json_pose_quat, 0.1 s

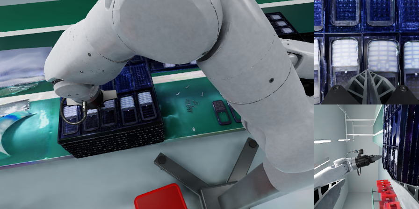R 321 194 274, -2 100 0, -1 0 -100, 65. L 269 568 189, 26 1 -97, 1 -100 -1, 1. Camera -125 440 762, 55 -9 -83, -17 -99 -1
{"right": {"position": [0.321, 0.194, 0.274], "rotation": [0.707, -0.707, -0.004, 0.008], "gripper": 0.065}, "left": {"position": [0.269, 0.568, 0.189], "rotation": [0.004, -0.991, -0.006, -0.132], "gripper": 0.001}}

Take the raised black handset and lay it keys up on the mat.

{"right": {"gripper": 0.066}, "left": {"position": [0.269, 0.567, 0.189], "rotation": [0.002, -0.991, -0.007, -0.131], "gripper": 0.000}}
